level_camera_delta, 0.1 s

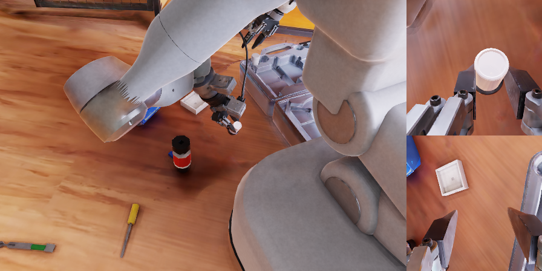R 154 646 967, -49 87 -1, 74 42 52, 51. L 104 772 711, 44 89 8, -47 31 -82, 25. Camera 867, 0 75 66, 100 0 0

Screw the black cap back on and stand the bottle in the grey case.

R497505499487504505499 L501492516515508507475
